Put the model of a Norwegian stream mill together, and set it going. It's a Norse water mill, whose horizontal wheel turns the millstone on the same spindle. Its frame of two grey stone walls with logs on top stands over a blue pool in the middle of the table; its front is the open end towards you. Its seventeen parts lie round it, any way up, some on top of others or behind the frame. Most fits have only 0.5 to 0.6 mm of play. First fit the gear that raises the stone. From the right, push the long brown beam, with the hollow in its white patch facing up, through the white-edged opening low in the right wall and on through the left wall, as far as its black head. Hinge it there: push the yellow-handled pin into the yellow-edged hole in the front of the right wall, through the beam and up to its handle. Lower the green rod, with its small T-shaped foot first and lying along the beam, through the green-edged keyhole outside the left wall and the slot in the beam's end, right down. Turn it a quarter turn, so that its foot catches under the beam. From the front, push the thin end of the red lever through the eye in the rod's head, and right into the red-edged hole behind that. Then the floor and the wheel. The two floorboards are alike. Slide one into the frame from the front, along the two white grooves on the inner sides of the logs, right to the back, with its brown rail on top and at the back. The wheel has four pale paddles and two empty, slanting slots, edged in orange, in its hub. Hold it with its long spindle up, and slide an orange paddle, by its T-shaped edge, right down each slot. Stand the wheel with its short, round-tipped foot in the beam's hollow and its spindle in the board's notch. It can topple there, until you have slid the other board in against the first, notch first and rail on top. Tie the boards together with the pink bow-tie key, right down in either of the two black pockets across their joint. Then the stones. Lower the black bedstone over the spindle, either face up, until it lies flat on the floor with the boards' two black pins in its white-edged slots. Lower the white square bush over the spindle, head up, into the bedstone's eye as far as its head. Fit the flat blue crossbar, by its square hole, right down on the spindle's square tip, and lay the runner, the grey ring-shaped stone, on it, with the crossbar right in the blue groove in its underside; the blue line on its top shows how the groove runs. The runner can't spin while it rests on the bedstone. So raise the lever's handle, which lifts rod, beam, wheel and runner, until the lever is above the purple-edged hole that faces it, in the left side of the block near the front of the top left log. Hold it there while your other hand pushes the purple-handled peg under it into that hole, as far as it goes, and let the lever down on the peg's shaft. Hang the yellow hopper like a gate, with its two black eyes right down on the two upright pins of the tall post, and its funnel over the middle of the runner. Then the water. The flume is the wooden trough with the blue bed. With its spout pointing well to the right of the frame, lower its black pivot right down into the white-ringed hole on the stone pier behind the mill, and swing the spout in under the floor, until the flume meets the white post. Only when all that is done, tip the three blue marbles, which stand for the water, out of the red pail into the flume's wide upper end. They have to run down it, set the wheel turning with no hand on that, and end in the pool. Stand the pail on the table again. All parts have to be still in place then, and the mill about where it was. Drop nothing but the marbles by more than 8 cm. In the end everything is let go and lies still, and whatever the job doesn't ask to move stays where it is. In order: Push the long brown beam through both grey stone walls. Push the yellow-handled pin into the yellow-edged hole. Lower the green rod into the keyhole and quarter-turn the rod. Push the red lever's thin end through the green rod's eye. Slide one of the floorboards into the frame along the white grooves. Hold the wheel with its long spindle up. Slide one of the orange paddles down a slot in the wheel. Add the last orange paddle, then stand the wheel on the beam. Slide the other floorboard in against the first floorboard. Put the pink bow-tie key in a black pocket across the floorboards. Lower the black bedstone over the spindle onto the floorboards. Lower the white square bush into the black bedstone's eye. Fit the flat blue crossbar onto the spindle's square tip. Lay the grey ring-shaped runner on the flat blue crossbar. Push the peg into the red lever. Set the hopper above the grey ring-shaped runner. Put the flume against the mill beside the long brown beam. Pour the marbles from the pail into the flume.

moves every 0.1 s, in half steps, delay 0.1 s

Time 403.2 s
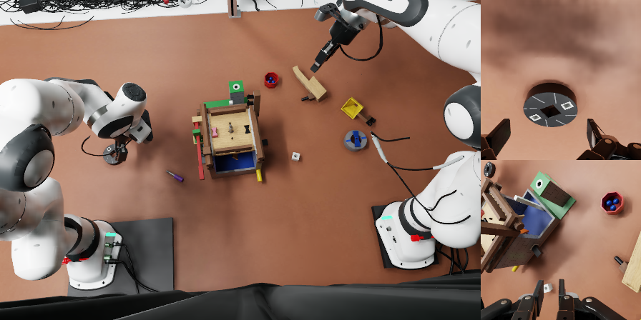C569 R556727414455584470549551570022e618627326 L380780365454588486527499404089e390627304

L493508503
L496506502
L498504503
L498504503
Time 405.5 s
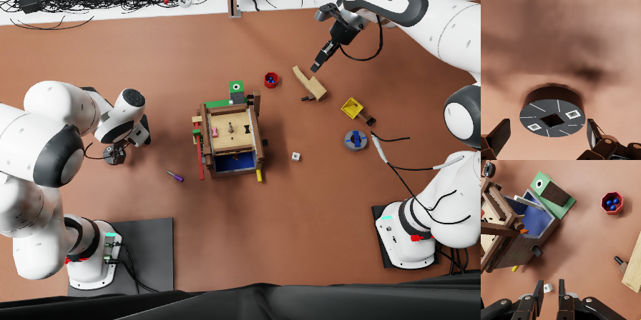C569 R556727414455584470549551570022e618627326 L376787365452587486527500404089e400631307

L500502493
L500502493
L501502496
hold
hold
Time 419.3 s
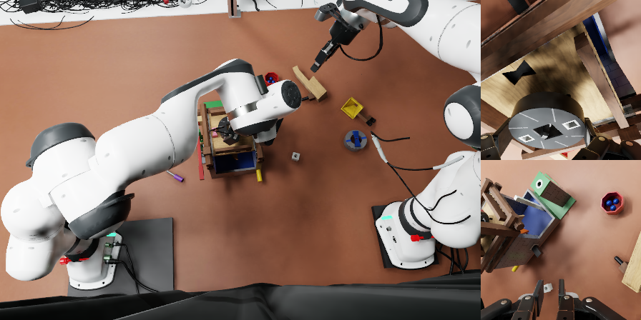C569 R556727414455584470549551570022e618627326 L486745370454587519462499408081e425643294

L502506501
hold
hold
hold
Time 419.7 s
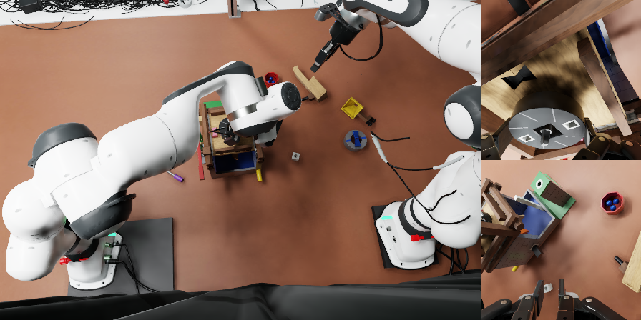C569 R556727414455584470549551570022e618627326 L486747370454587519462500407081e426643294

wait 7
L500500500
L500502500
L500504500
L500508500
L500510500
L498512499
L498514499
L497516500
L497516500
L497514500
L497512500
L497510500
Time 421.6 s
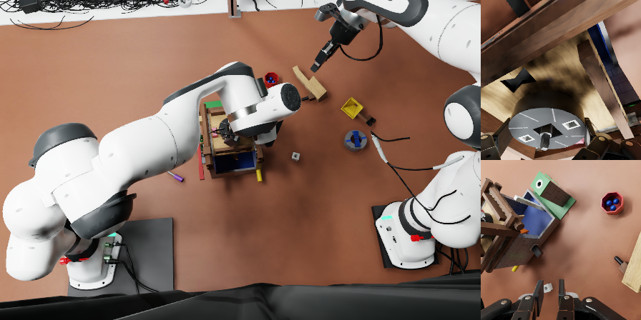C569 R556727414455584470549551570022e618627326 L486748371454587519462500408081e426644294

L498508499
L500506500
hold
hold
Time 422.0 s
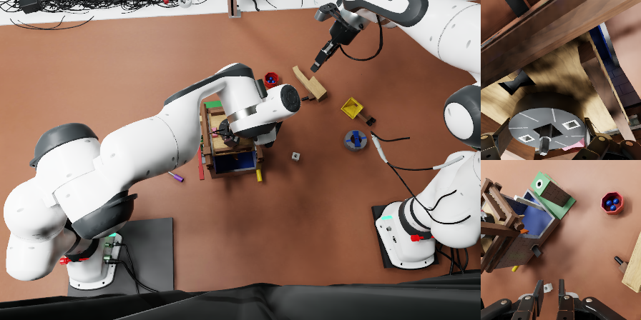C569 R556727414455584470549551570022e618627326 L486749371454587519462500408081e426644294

hold
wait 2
R500500500500500500523 L500496500
R500500500500500500523 L500494500
R500500500500500500520 L500494500498500499514
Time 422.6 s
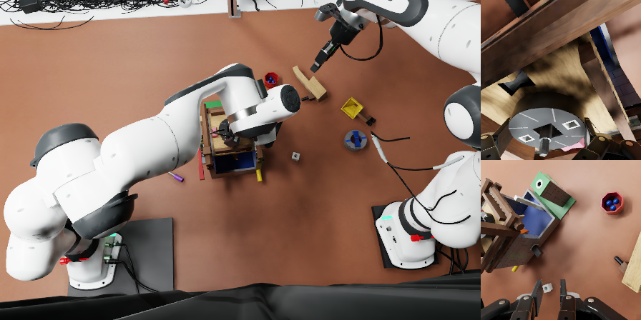C569 R556727414455584470549551570030e618627326 L486749371454587519462500407081e426644294

R500500500500500500509 L500494500498500499508
L500494500498500499508
L500494500
L501494498
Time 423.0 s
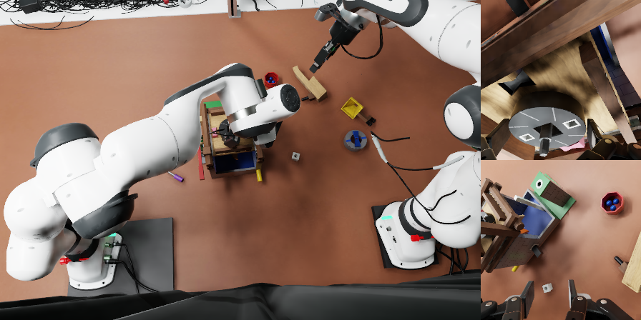C569 R556727414455584470549551570044e618627326 L486749371454587519462500407089e426644294

L501494498
L501494498
L500494500
L500496500
hold
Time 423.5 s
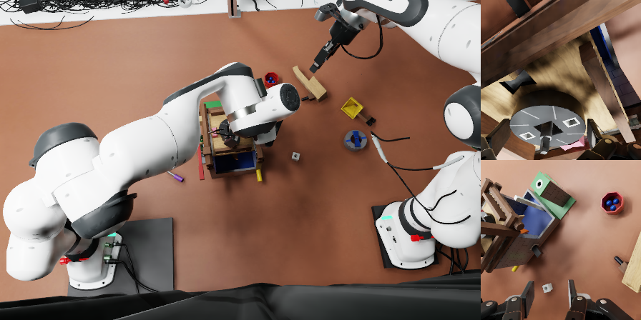C569 R556727414455584470549551570044e618627326 L486749371454587519462500407089e426644294

hold
R497512483504498498500 L507484497
R494524467509494494500 L515470493
R490538441512490489500 L522454489
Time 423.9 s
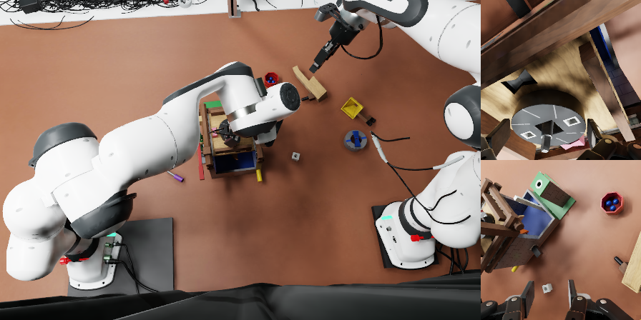C569 R556727414456585470549551571044e618627325 L487748371455587519462500407089e426644294

R488544420515488486500 L524442483
R490534424512490489500 L520450482
R490532420512492489500 L504450481500494497500
R496532419514492490500 L488450479497492490500
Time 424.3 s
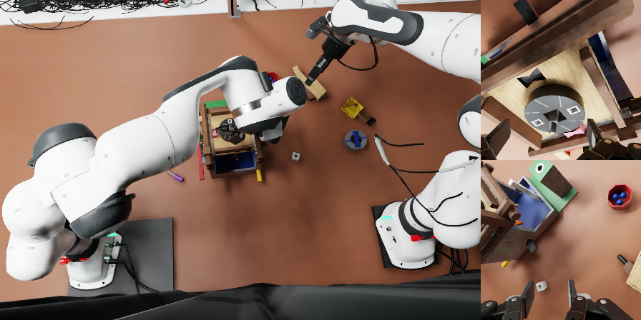C569 R553734405462589474548543577044e622625322 L491741370456588519462501408089e425643294

R496538412515490489500 L475444477496488485500
R499528428511492491500 L471456479496488488500
R497530427512492489500 L451464480497486483500
R497534427514492488500 L432474482497484480500
